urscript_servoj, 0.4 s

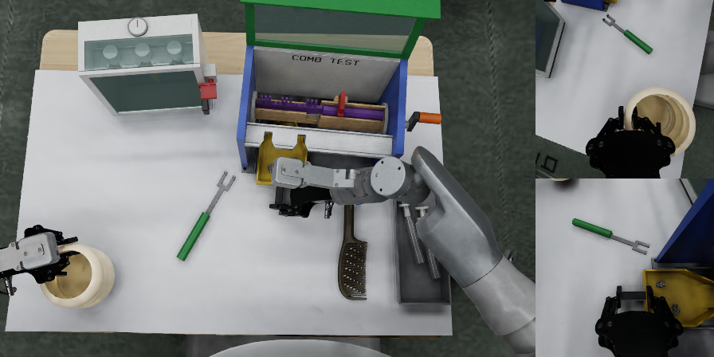R joints 22 27 -45 -94 -2 31 56, 365 18 54, 6 71 -71, 100 -9 0, 41. L joints 70 63 -51 -110 -21 -4 -63, 258 366 130, 28 -56 -78, -95 -27 -15, 13. Camera 176 40 1036, 22 0 -98, 1 -100 0
servoj([0.3786, 0.4773, -0.7788, -1.6493, -0.0339, 0.5391, 0.9733]) # right
rq_move(105) # right
servoj([1.2229, 1.0955, -0.8899, -1.9189, -0.3662, -0.0648, -1.1010]) # left
rq_move(208) # left

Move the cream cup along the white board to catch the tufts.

rq_move(137) # right
servoj([1.2243, 1.1109, -0.8368, -2.0662, -0.3548, 0.0631, -0.9990]) # left
rq_move(229) # left
